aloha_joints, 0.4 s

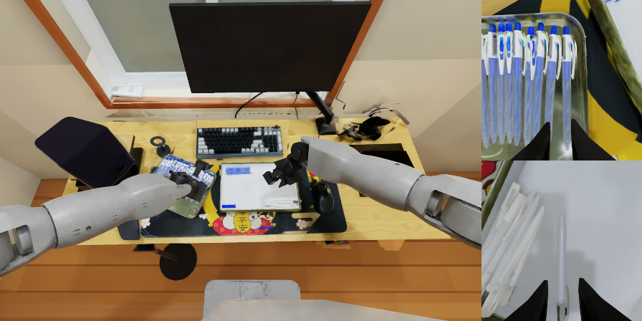R joints -44 -31 84 67 9 -3 57, 515 -90 61, -15 27 -95, 88 48 0, 26. L joints 41 49 -90 -86 81 30 -22, 487 223 58, 29 -13 -95, -42 -91 0, 18. Torso joints -103. Base. Head 0 63. Camera 160 58 925, 46 0 -89, 0 -100 0
[0.716, 0.863, -1.568, -1.506, 1.418, 0.532, -0.383, 0.20, -0.773, -0.548, 1.460, 1.175, 0.165, -0.047, 0.988, 0.29, -0.103, 0.000, 0.000, 0.000, 0.000, 1.091]

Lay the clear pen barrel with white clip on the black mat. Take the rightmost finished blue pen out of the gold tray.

[0.712, 0.854, -1.571, -1.491, 1.414, 0.526, -0.376, 0.20, -0.769, -0.538, 1.462, 1.158, 0.167, -0.040, 0.983, 0.29, -0.103, 0.000, 0.000, 0.000, 0.000, 1.093]
